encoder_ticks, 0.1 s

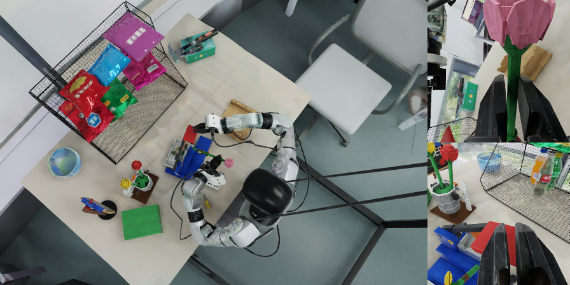R joints -56 -65 26 -14 78 36 1, 375 -74 228, 73 63 -28, 66 -75 4, 8. L joints -44 35 -25 -8 -4 -24 -59, 235 -47 179, -3 -97 -24, -51 22 -83, 9. Camera 93 189 1331, 17 -23 -96, -80 -60 0
1413,1305,2341,1893,2940,2459,2062,8,1551,2442,1767,1959,1999,1770,1372,9

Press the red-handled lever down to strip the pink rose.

1366,1375,2367,1951,2974,2507,1949,7,1522,2448,1726,1940,2108,1788,1368,0
